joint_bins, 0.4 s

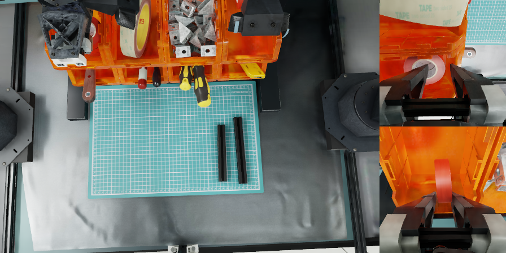R joints -23 0 -7 -16 87 -113, 203 -135 305, 33 3 -94, 0 100 3, 18. L joints 18 -3 -2 0 97 17, 103 155 290, 0 2 -100, -100 -1 0, 32. Camera -158 -29 810, 18 0 -98, -4 -100 -1

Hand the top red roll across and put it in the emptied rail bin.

129 126 144 127 114 133 0 128 127 133 128 124 128 145
